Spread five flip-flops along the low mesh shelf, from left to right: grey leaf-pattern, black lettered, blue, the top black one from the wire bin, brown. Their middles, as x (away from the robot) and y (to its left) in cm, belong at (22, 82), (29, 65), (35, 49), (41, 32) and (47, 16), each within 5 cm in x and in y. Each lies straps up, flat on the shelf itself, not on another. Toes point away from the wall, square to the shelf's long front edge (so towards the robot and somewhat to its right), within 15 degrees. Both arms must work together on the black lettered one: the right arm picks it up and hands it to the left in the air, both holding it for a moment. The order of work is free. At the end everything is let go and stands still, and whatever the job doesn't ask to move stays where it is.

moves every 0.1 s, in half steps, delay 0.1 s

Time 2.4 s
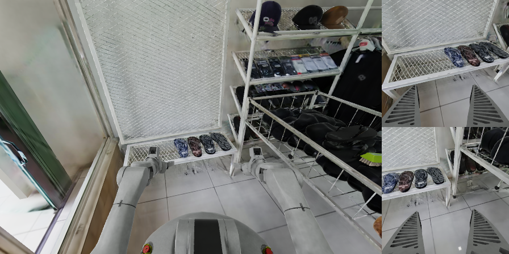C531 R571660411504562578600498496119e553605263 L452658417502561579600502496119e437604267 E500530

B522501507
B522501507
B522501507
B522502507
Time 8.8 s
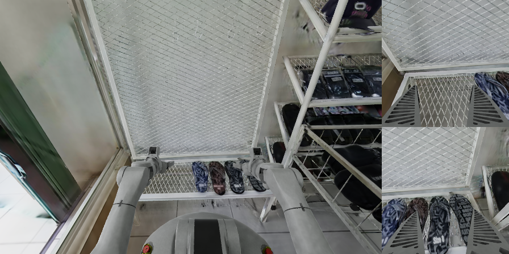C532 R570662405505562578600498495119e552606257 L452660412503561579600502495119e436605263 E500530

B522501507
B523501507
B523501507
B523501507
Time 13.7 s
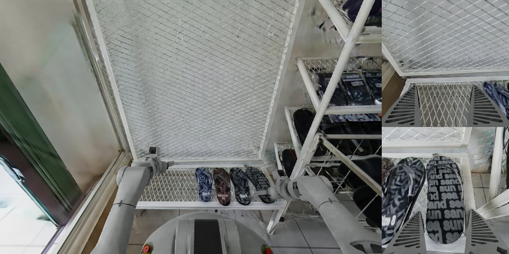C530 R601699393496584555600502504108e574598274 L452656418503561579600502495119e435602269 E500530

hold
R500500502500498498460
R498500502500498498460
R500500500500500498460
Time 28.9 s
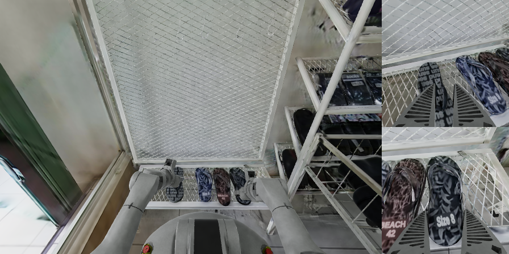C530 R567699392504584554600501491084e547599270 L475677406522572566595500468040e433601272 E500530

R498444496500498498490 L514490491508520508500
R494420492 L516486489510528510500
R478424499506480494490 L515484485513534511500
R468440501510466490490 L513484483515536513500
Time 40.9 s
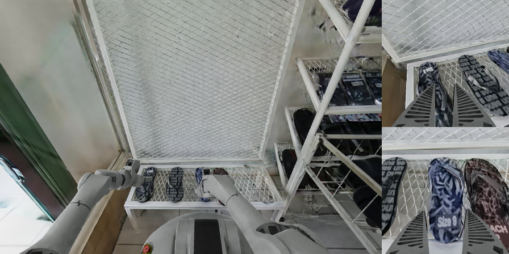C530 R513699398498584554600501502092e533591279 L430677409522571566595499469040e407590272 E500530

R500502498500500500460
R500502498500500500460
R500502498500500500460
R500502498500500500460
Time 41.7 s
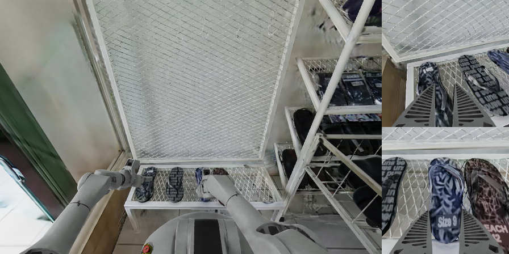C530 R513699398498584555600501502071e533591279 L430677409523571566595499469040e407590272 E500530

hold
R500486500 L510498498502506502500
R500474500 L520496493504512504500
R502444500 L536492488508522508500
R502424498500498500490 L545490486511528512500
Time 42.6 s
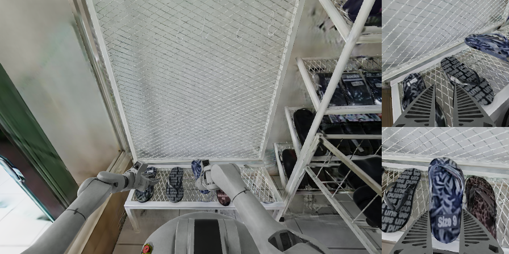C530 R511681398493581558599497516071e540596273 L444674404535568565582512443040e403588268 E500530

R528488507513460485490 L561484479515538513500
R529482513515460485490 L563484479515540513500
R531478519517462485490 L563484479515540513500
R529478517517462485490 L561482481515538513500
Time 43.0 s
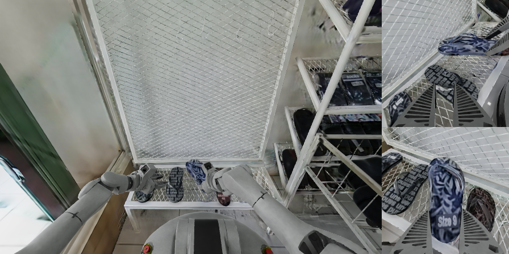C530 R513680397482578560589487543071e558600272 L458671398547565560562524425040e400585269 E500530

R527478517517462485490 L559482481515538513500
R525476517517460487490 L561480481515538513500
R523476517517460487490 L561480483517538513500
R525474519517460485490 L563482483517538513500
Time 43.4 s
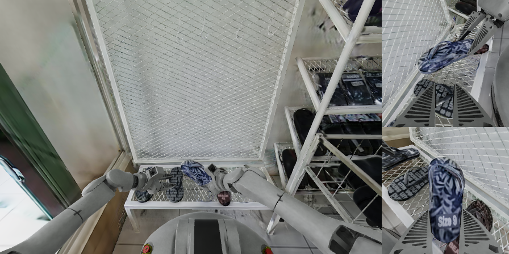C530 R516678397471574561572475565071e576598272 L471669393556565552537536415040e399582272 E500530

R521474517515460485490 L563482483515538513500
R519474519517460487490 L561482483515538511500
R519476517517460487490 L559480485515536511500
R519478513515460487490 L557482485515536511500
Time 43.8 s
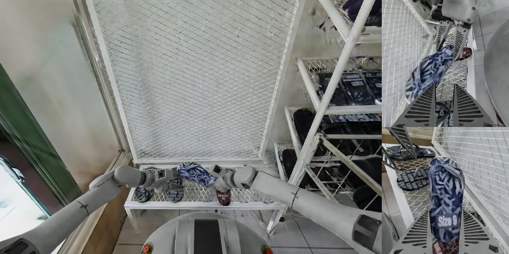C530 R518675398460571558548462579070e588593275 L484666389563565542510547412040e399580278 E500530

R517476515515460487490 L549484488512530509500
R517476515517460487490 L540486492510526510500
R513476513517460487490 L532490493508520508500
R513478511515460487490 L528488497506516504500
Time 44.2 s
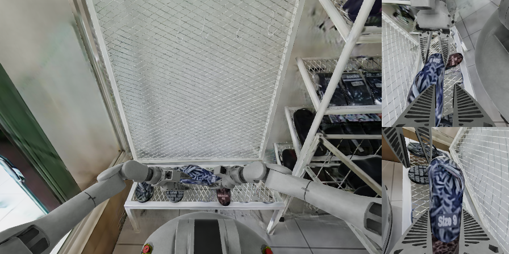C530 R521672399450570552520451585070e595588279 L493664385566567534490553416040e401579283 E500530

R510474508514466489490 L522494495504512504500
R508468504512472491490 L516496497504510504500
R506464492506482496490 L514496495504508502500
R505458484504492498490 L512496495504508502500
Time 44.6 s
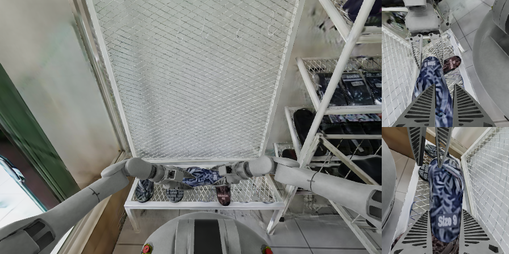C530 R522668399444569545499445583070e598584282 L497663384567568531482555418040e402578286 E500530

R501462484 L508500498
R503470486
R501478488
R502480492
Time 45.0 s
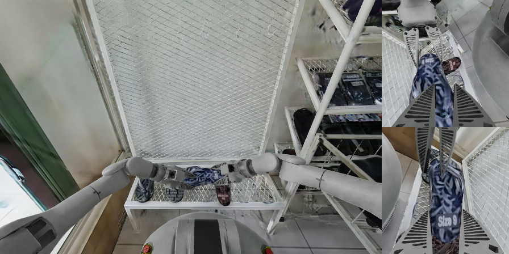C530 R523663395444569545496443582070e602581280 L498662384567568530480556419040e402578287 E500530

R500486498
R500490502
R498492504
R498492504
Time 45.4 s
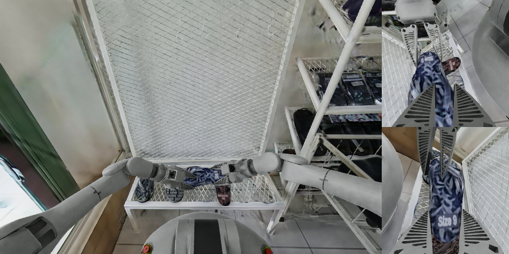C530 R523661394444570545496443582070e604581279 L498662384567568530480556420040e402578287 E500530

R498492504
R498492504
R498496502
hold
hold
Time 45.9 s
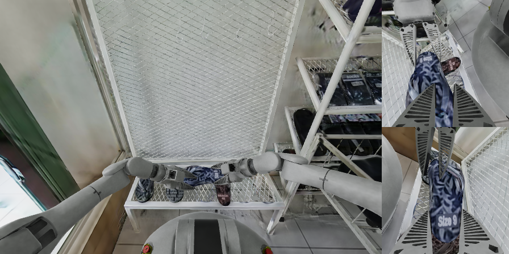C530 R523661395444569545496443582070e604581279 L498662384567568530479556420040e402578287 E500530

hold
L500500500500500500460
L500500500500500500460
L500500500500500500480
L500498502500500500489
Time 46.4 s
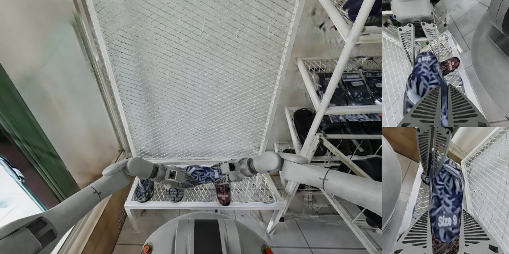C530 R523660395444569545496443582070e604581279 L498663384567568530479555419012e402578287 E500530

L500498502500500500488
L500498502500500500488
hold
hold
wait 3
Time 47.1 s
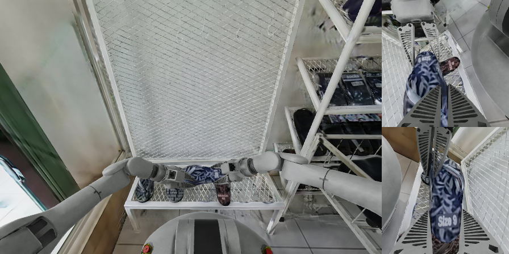C530 R523660395444569545496443582070e604581279 L498663384567568529479555419012e402578287 E500530

hold
R500502498500500500532
R500502498500500500532
R500502498500500500529
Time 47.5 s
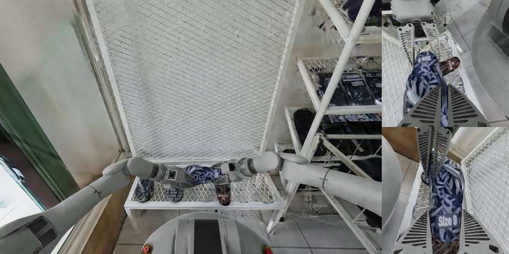C530 R523660395443569545496443582084e604581279 L498663384567568529479555419012e402578287 E500530

R502500502500500500506
hold
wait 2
R508492496
R518486493
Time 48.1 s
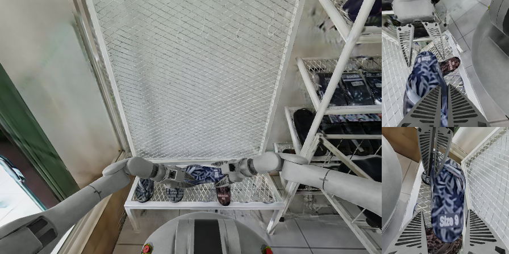C530 R523660395443569545496443582100e604581278 L498662384567568529479555420012e402578287 E500530

R539474486 L504502504498492498490
R557462481 L506504508496486494490
R556478493494516506500 L515508511492476490490
R544498510490532510500 L519510515488468491490
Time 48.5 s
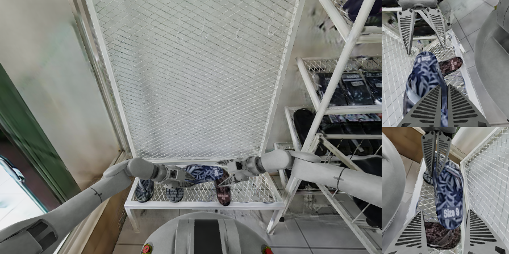C530 R530655392443569546498444583100e609578275 L498663386566567533486554417012e403579285 E500530

R531518521489538513500 L525514517485464489490
R521524523489538515500 L527514519485460487490
R513526527489538515500 L527516519485458485490
R511526526489538515500 L529514517483458485490
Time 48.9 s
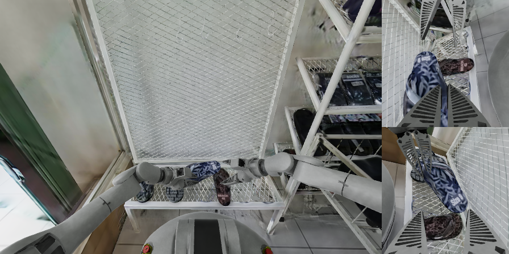C530 R535658396449567554525451584100e609580272 L502665391562565544513547413012e408586281 E500530

R511524528489538515500 L529516517483458485490
R511526526489538515500 L531512519485458485490
R511526528487538515500 L531514517485460485490
R513528525487536515500 L531512517483460485490
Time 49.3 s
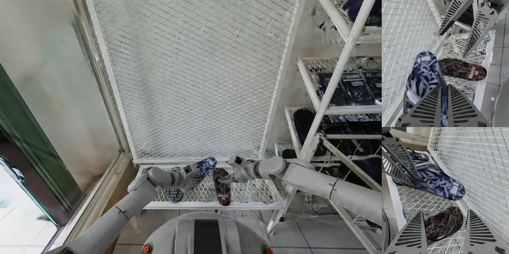C530 R538662402458567561551461577100e603585272 L507668396553564555543535417012e418594277 E500530

R513526527489536515500 L531512519483460485490
R513528525489538515500 L531512519483458485490
R511528524489538517500 L529516517483458487490
R509528524487538517500 L533516517483460485490
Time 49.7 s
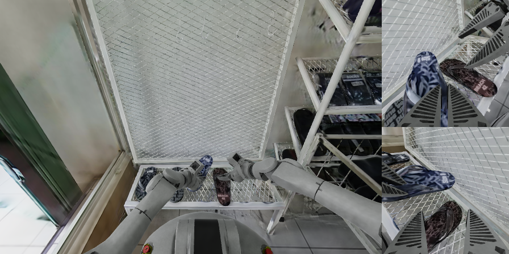C530 R540666408467568566573473563100e595590274 L511670401542566563569522431012e433599276 E500530

R509530524487538515500 L535514516483460485490
R507526524487538515500 L535512518485460485490
R507526522489536515500 L537522518485460485490
R507526522489534515500 L537536518485460485490
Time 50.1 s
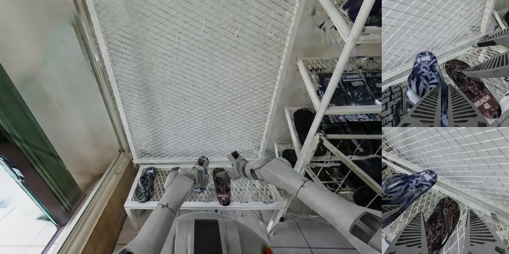C530 R543671413478570568589486543100e583594277 L514674405529569567588508453012e449600277 E500530

R505524516491528512500 L535554510489476488490
R503516516492524510500 L530566507496490492490e510482538
R505510514494518508500 L510564506e488486537
R503506512494514506500 L490552508
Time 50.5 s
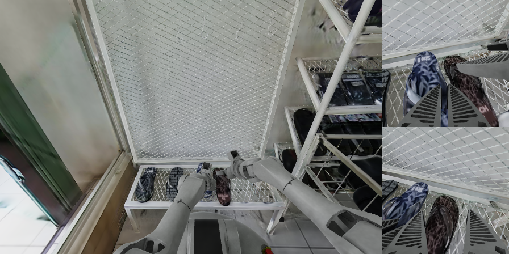C530 R544676416485573567596496526100e573595280 L520686406523572566595499468012e459597281 E500530

R506504510496512504500 L494536506
R504502510496510504500 L498528504
R504504508498508504500 L498520504
R504500508498506504500 L500516504e489488523
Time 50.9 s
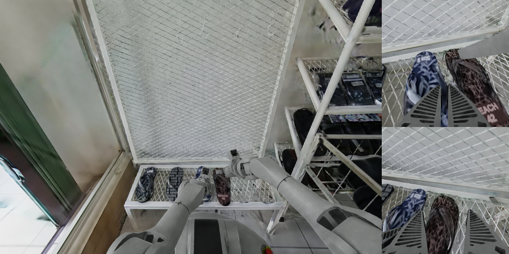C530 R544677418488574566598499519100e569595283 L519694407523572566595500468012e457595286 E500530

R504498506 L500506504e491492518
R506496506e488500501 L488500509
R504498502e490502498 L494498506
R502504496 L496498506
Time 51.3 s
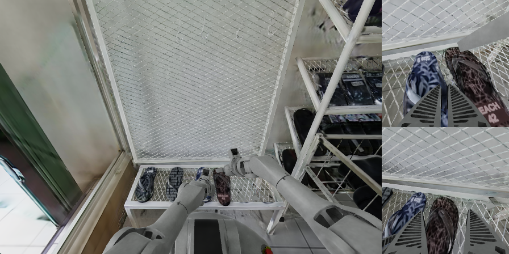C530 R545677419488574566599501517100e568594283 L519695407523572566595499468012e456594288 E500530

R502502498 L498498504
L498496504
L498498502
hold
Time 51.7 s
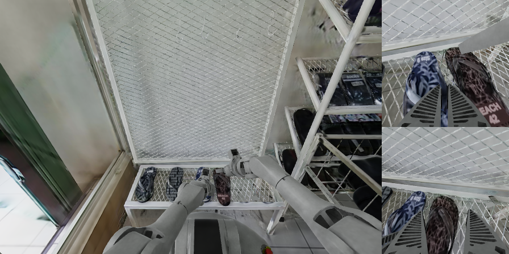C530 R545677419488574566599501517100e567595283 L519695407523572566595500468012e456594288 E500530

hold
hold
hold
hold
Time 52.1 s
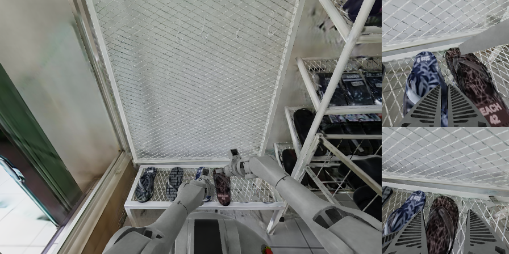C530 R545677419488574566599501517100e567595283 L519695407523571566595500468012e456594288 E500530

hold
L500500500500500500537
L500500500500500500537
L500500500500500500528
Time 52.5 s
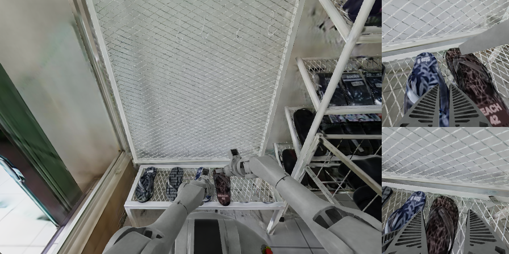C530 R545677419488574566599501517100e567595283 L519695407523571566595500468031e456594288 E500530

L500500500500500500505
L500486498
L500474496
L495450484e477516475
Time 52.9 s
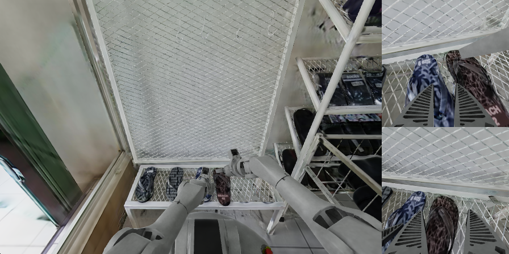C530 R545677419488574566599501517100e567595283 L519692408523571567595500468047e456595287 E500530

L491430476496498502500e473518469
L452442460492484502500
L429464439486474503500
L418500422482466501500
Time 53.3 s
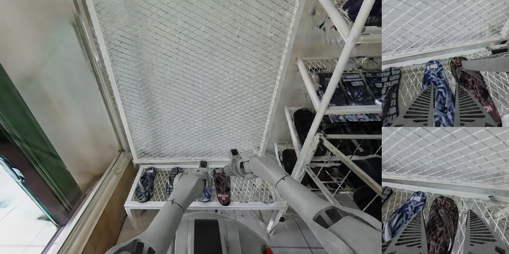C530 R545677419488574566599501517100e567595283 L512679404517573567597500475047e453599279 E500530

L418520420480464499500
L433530425482468499500
L447524436484474501500e508508466
L460520452488480501500e497506480
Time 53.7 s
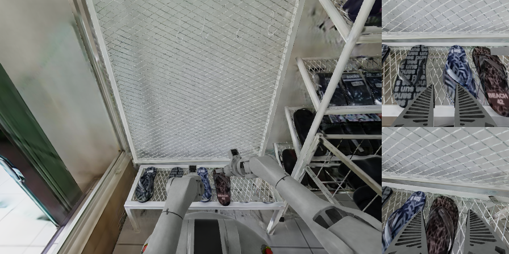C530 R545677419488574566599501517100e567595283 L496681391501580560600499499047e457602268 E500530

L458516466492484500500
L471512471492488500500
L483510475494490500500
L489508480494494498500e488502499
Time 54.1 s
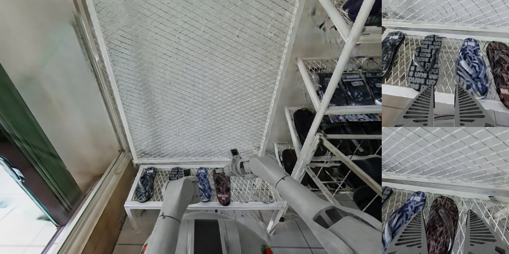C530 R545677419488574566599501517100e567595283 L488684385494583556599500511047e457603264 E500530

L489506482496494498500e480502501
L488502495
hold
L504502498
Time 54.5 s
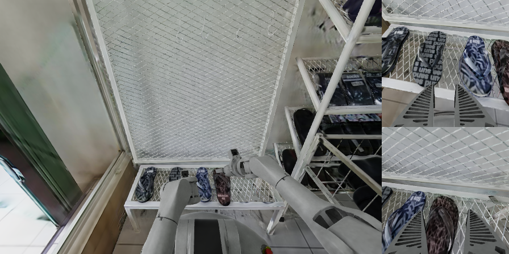C530 R545677419488574566599501517100e567595283 L485685383492584554599500514047e455603264 E500530

L504502496
L506502496
L504502498
hold
B502496495
B502491489
B503487484
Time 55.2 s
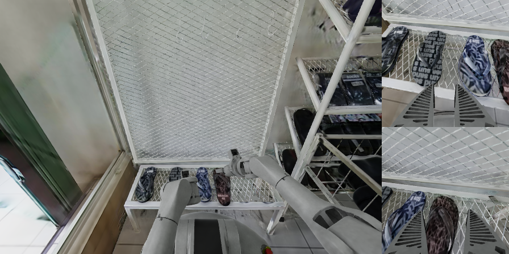C530 R545677419488574566599501517100e568595283 L486685383492584554599500514047e456603264 E500530

B503483482
B503480480
B503479480
B503479480
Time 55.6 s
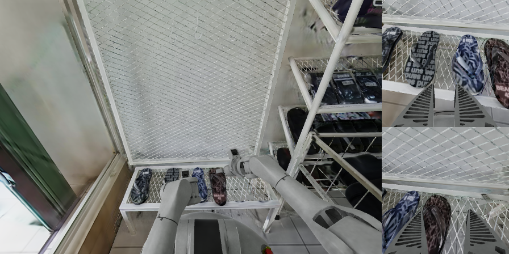C530 R546677418488574566599501517100e568595283 L487685383493584554599500514047e456603264 E500530

B503479480
B503479480
B503479480
B503479480
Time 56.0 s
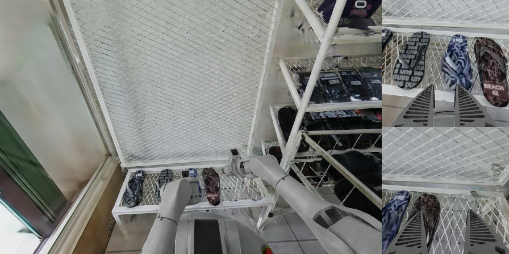C531 R547679417488574566599501517100e570596281 L489687381492584554599500514047e458605262 E500530

B503479480
B503479480
B503479480
B503479480
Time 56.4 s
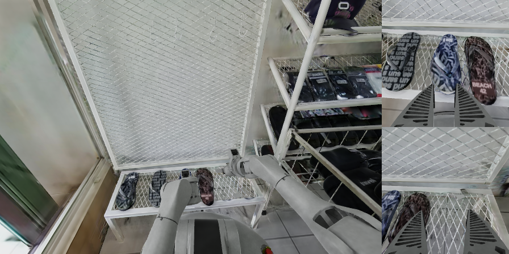C530 R546676419488574566599501517100e569593283 L488684383492584554599500514047e457602264 E500530

B504479480
B504479480
B504479480
B503479480
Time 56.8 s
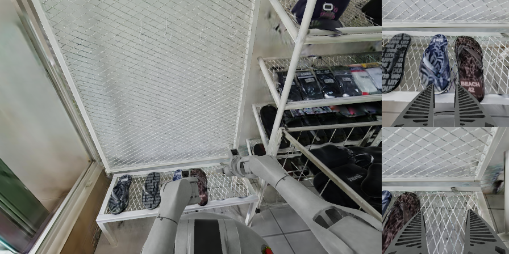C532 R546681415488574566599501517100e568599280 L487689380493584554599500514047e456608261 E500530

B503479480
B503479480
B503480480
B503480480
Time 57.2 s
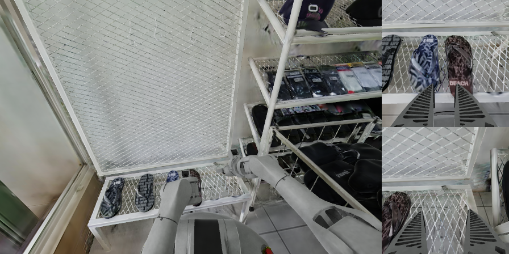C532 R547683417487574566598501518100e570600282 L488690381492584554599500515047e458609262 E500530

B503480480
B503484486
B503488491
B502493496
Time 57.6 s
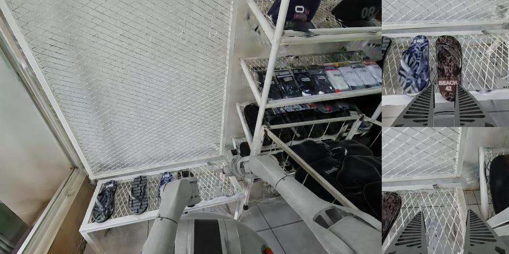C531 R550679418487574566598501518100e573596283 L491686382492584554599500515047e461605263 E500530

hold
hold
hold
hold
L500500498500500500540
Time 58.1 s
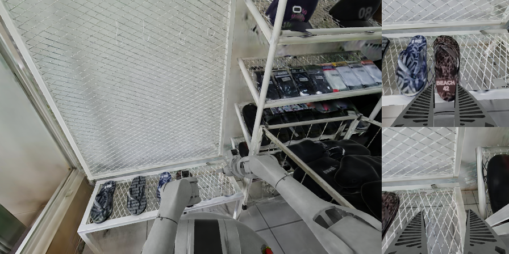C531 R549679418487574566598501518100e572596283 L490686382492584554599500515047e461605263 E500530

L500500498500500500540
L504510498496500500530
L510522496492500500512
L510542510490500498506e490490546
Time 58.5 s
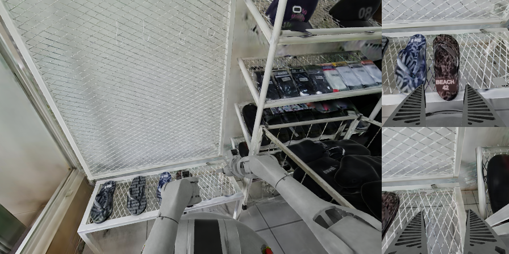C531 R549679418487574566598501518100e572596283 L491688381492585552599500515092e461605265 E500530

L509554524490500498500e484484565
L489542540
L490528544
L491520538
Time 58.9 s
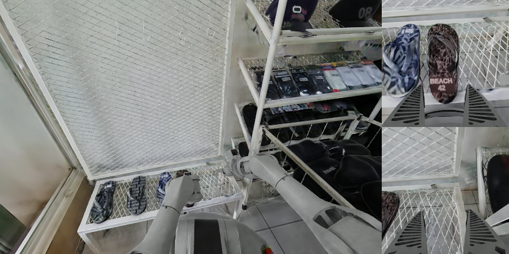C531 R549679418487574566598501518100e572596283 L493698384493588547599501514096e460602274 E500530

L489516530
L491510524
L491508520e483490527
L495504514e483494519
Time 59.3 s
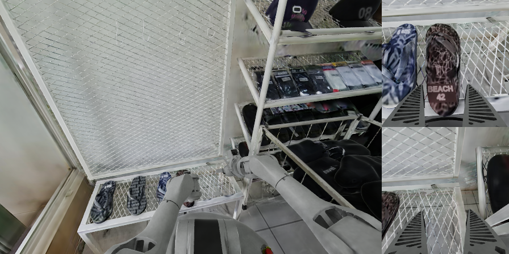C531 R549679418487574566598501518100e572596283 L493701389493588547599500514096e459600280 E500530

L486500511
L492498506
L496498504
L496498502
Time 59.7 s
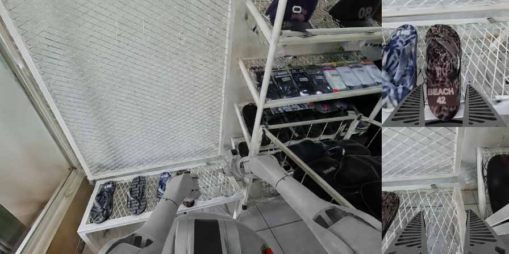C531 R549679418487574566598501518100e572596283 L492701390493588547599501515096e457599282 E500530

hold
hold
hold
L500500500500500500460
L500500500500500500460
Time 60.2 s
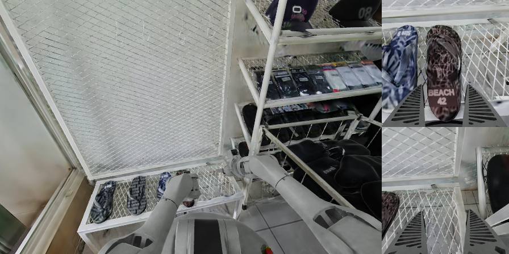C531 R549679418487574566598501518100e572596283 L491701391492588548599501515086e457599282 E500530

L500500500500500500460
L500500500500500500460
L500500500500500500460
L500500500500500500460
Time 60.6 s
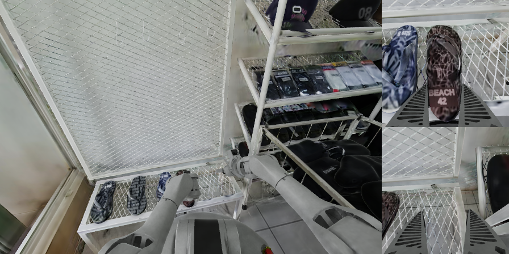C531 R549679418487574566598501518100e572596283 L491701391492588548599501515073e457599282 E500530

hold
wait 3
R492496496502496498460 L500486500
R482492493506490496460 L500472500
R463488481510478494460 L500442498
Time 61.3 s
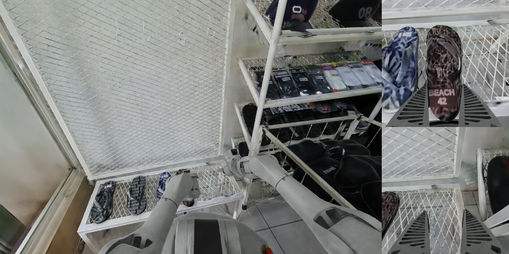C531 R548678418487574566598500519069e573597282 L491699391492587548599501515073e457599281 E500530

R451484476514470493485 L502418496500502500490
R445480474518466493493 L492420496504518506490
R441478472518462493500 L480436495508534512490
R439476470518460491500 L464466491509542516490
